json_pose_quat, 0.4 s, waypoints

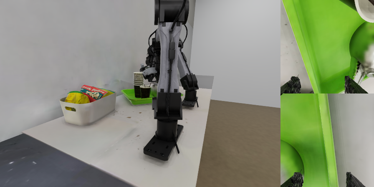R 333 -391 104, 1 40 -92, 59 -74 -32, 40. L 162 -145 128, 15 -44 -89, 57 -69 44, 40. Camera -113 624 265, 45 -86 -24, -88 -47 1
{"right": {"position": [0.333, -0.391, 0.104], "rotation": [0.192, -0.930, -0.306, -0.067], "gripper": 0.040}, "left": {"position": [0.162, -0.145, 0.128], "rotation": [0.237, 0.920, 0.311, 0.002], "gripper": 0.040}}

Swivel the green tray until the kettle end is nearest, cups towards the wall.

{"right": {"position": [0.361, -0.374, 0.054], "rotation": [0.211, -0.903, -0.372, -0.042]}, "left": {"position": [0.140, -0.175, 0.062], "rotation": [0.237, 0.899, 0.367, -0.026]}}
